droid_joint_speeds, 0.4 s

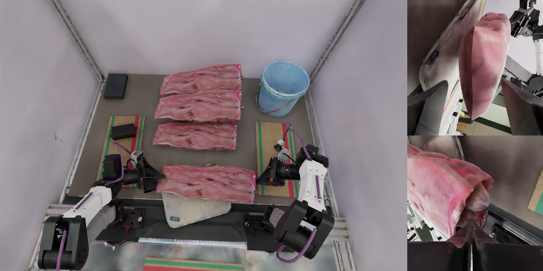R joints -25 68 45 -74 -46 -22, 149 -250 122, 21 70 -69, -2 -70 -72, 0. L joints 0 54 6 3 66 -56, 141 139 91, 29 -91 -29, 25 -22 94, 74. Camera -110 -48 968, 47 2 -88, 4 -100 0

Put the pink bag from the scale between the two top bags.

[0.02, -0.02, -0.01, 0.02, 0.01, 0.03, 1.00, -0.01, 0.01, 0.01, -0.01, -0.01, 0.01, 0.19]
